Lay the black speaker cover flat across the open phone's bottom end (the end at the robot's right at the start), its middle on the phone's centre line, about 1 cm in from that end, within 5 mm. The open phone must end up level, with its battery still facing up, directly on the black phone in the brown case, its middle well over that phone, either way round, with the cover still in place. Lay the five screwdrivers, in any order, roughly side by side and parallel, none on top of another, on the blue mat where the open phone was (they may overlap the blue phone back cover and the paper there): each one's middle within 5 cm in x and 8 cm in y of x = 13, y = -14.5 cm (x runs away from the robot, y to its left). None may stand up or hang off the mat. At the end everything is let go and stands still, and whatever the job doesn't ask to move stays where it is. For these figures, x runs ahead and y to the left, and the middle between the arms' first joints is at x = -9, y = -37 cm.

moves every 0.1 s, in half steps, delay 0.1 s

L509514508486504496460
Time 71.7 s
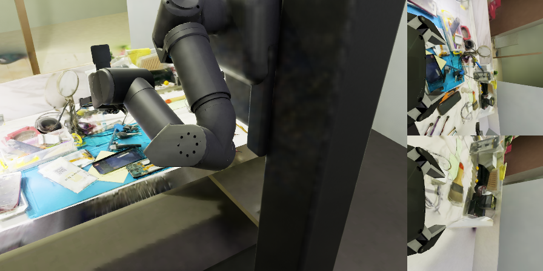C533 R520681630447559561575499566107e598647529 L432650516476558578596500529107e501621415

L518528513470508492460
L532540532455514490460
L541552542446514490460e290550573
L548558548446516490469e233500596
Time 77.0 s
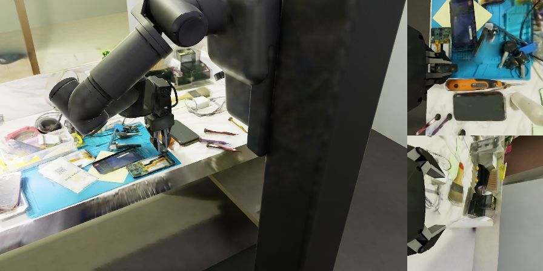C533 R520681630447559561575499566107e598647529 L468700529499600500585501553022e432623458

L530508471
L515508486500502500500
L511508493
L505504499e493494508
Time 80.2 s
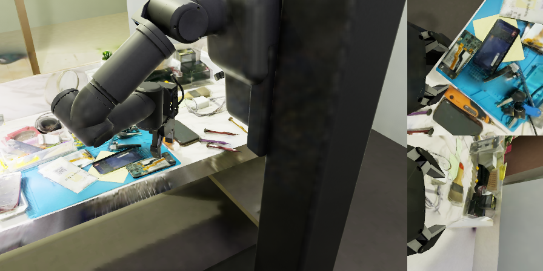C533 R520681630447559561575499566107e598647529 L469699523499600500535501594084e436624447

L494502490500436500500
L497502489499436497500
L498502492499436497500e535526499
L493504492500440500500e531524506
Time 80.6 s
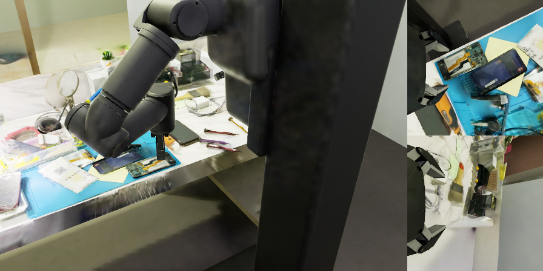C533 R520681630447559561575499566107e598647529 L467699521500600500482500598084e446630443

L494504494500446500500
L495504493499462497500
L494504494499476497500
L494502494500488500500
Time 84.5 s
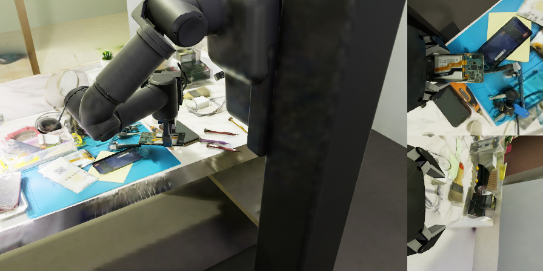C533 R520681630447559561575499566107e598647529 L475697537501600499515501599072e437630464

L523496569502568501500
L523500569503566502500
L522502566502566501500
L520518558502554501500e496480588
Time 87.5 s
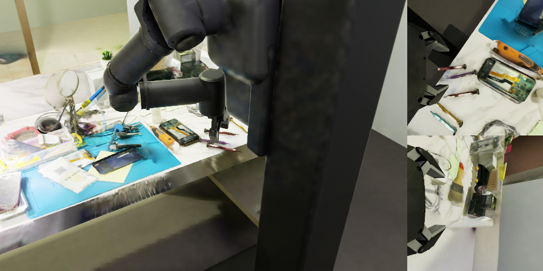C533 R520681630447559561575499566107e598647529 L516697539500600500537500593083e448632501

L511518488
L502510497e499490518
L501504498e497488521
L500498504
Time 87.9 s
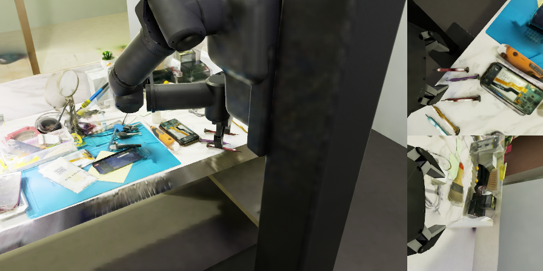C533 R520681630447559561575499566107e598647529 L517700537500600499531501595083e451633502

hold
hold
hold
L502504501500500500460
L503506502500500500460
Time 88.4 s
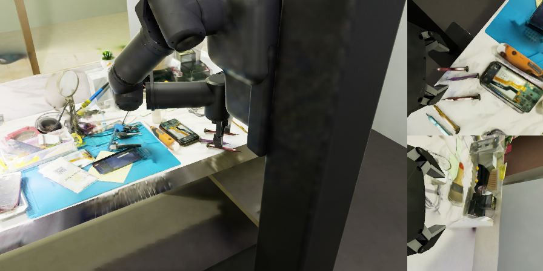C533 R520681630447559561575499566107e598647529 L518700538500600500532500595078e451632504

L502508504500500500460
L503508502500500500471e500484528
L502508501500500500482e499480534
L499502506502502501492
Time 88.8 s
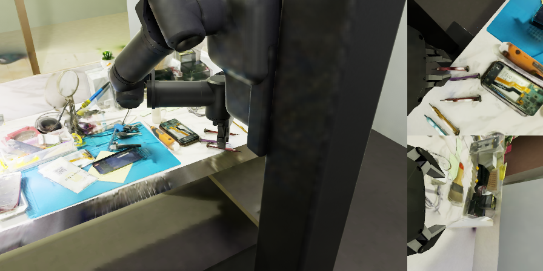C533 R520681630447559561575499566107e598647529 L518701538500600499531501595028e451631506

L499516502
L500530500
L499528497e504500505
L499520497e503496511
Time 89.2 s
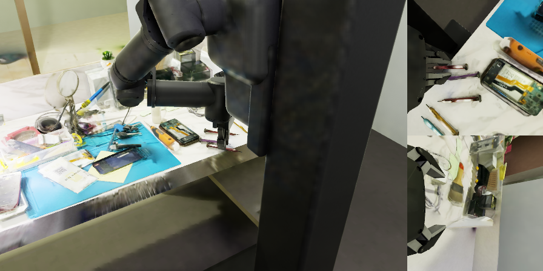C533 R520681630447559561575499566107e598647529 L518705539500600500532500595024e452631507

L498508503
L497504501
hold
hold
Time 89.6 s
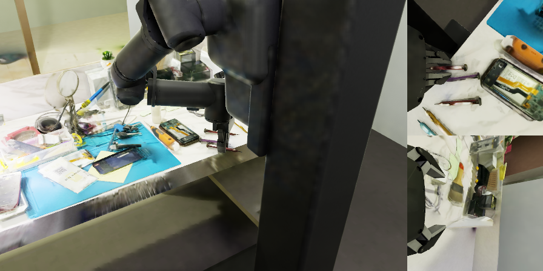C533 R520681630447559561575499566107e598647529 L518707539500600500532500595024e452630508

L500502500500500500492
L500500500500500500492
L500500500500500500486
L500500500500500500488
L500500500500500500489
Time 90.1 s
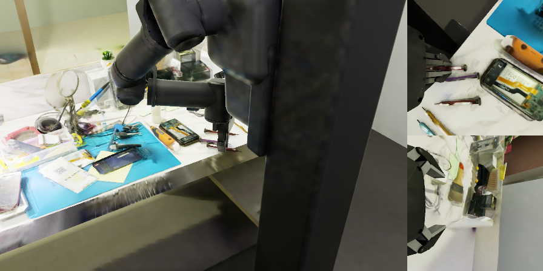C533 R520681630447559561575499566107e598647529 L518707539500600500532500595015e452630508

L500500500500500500493
L500500500500500500493
L498478499500500500493
L495456497
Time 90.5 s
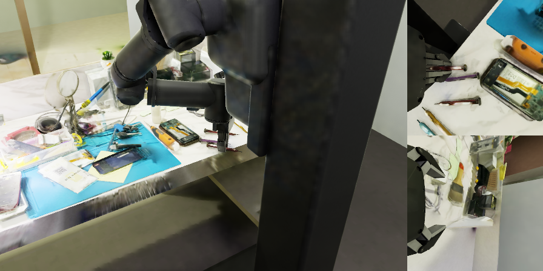C533 R520681630447559561575499566107e598647529 L518706538500600499532501595015e451629508

L462438494502508501490
L428434484502516501490
L389460476502526501490
L370484469500534500490e374406425
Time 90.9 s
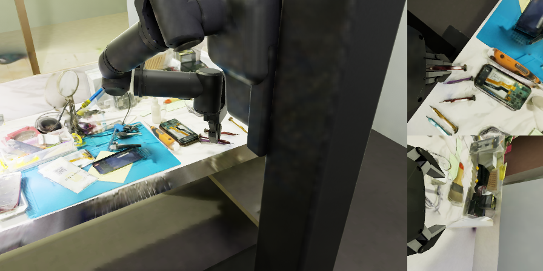C533 R520681630447559561575499566107e598647529 L511696536500600499537501593015e443623509

L356496466499534502490e384396408
L358494469502534501490
L356496466501534503490
L356496466501534503490
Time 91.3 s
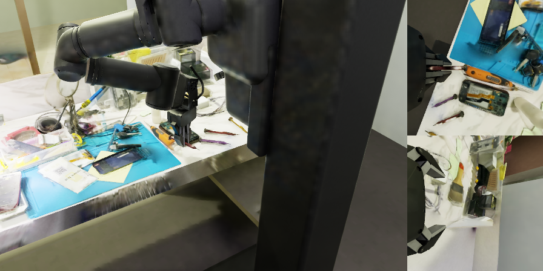C533 R520681630447559561575499566107e598647529 L482695528501600499563500577015e419602488

L354498469501534503490e471430386
L351500470501534503490e487448394
L375518477501526503490
L399534483502520504490
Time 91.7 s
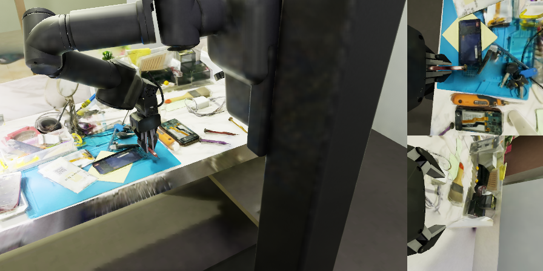C533 R520681630447559561575499566107e598647529 L458695521501600499580500559015e413589469

L442540488501510503490
L470540492
L495530497
L498522496
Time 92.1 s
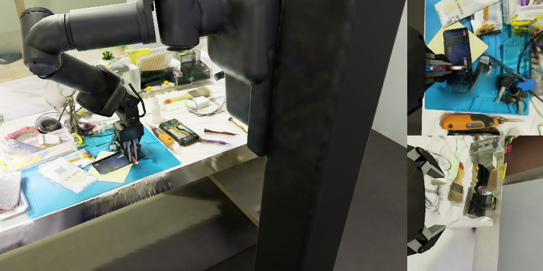C533 R520681630447559561575499566107e598647529 L444702519500600500585500553015e413588466

L501510498
L498504499
L499504497
hold
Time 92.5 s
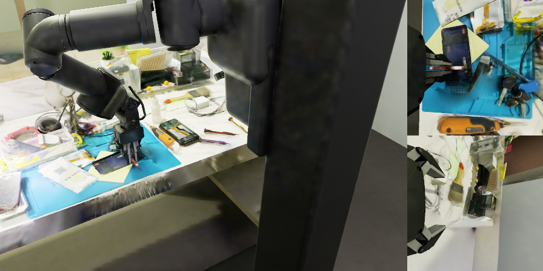C533 R520681630447559561575499566107e598647529 L444704519500600500585500553015e413589468

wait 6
L499500497500502500514
L499500497500502500506
L504480500
L509458505
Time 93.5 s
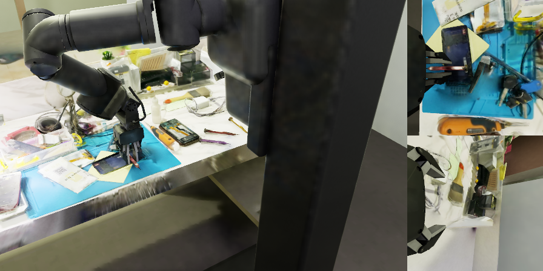C533 R520681630447559561575499566107e598647529 L444704518499600500585501552022e413589468

L543450522501490498500
L571452536501482498500
L605472546501474498500
L622488549501466498500e515562562
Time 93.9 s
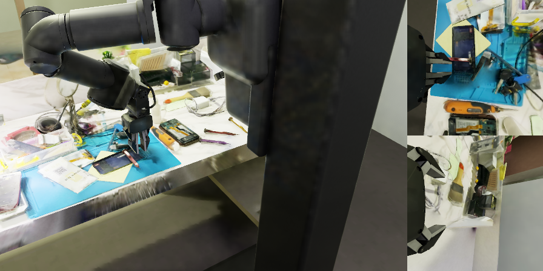C533 R520681630447559561575499566107e598647529 L453696523499600499579501561021e413589469

L633496546499464497500e527582569
L635500546500464496500
L634500547500464496500
L633498546500464496500
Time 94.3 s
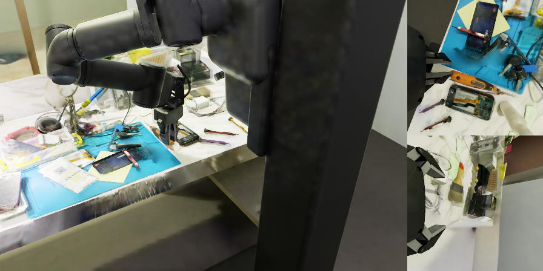C533 R520681630447559561575499566107e598647529 L474695533498600500562502579021e418602483

L630498547502462497500
L625500547502462497500
L607504538499464497500
L588510535501464498500
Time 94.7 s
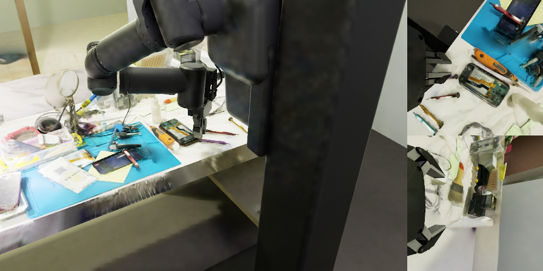C533 R520681630447559561575499566107e598647529 L499695542499600500536501593021e435620502

L558516524501474498500
L539520513498482499500e544514528
L515516506500490500500e520500521
L506510506
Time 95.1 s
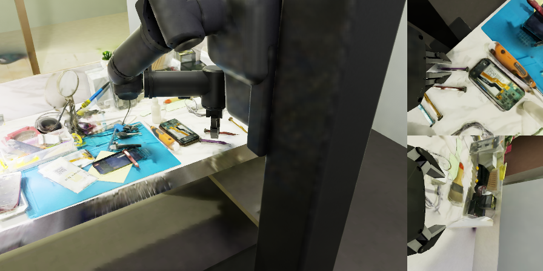C533 R520681630447559561575499566107e598647529 L512699547500600499516501599021e449627510

L499504502
hold
hold
hold
